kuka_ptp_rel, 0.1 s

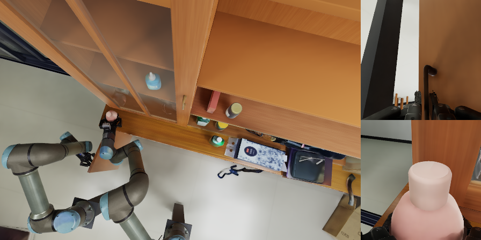R joints 129 -31 82 -200 -108 192, 647 286 438, 83 26 -49, 30 -95 0, 74. L joints 106 -32 113 -118 -118 161, 276 394 195, -54 -65 -54, 77 -64 0, 12. Camera 444 -223 1919, 18 4 -98, 22 -98 0

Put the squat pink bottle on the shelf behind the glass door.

R: PTP_REL {A1 0.07, A2 -0.85, A3 0.44, A4 0.28, A5 -0.06, A6 0.04}
R: GRIP(34.1)
L: PTP_REL {A1 0.58, A2 0.30, A3 -1.50, A4 1.44, A5 0.48, A6 0.39}
L: GRIP(21.6)
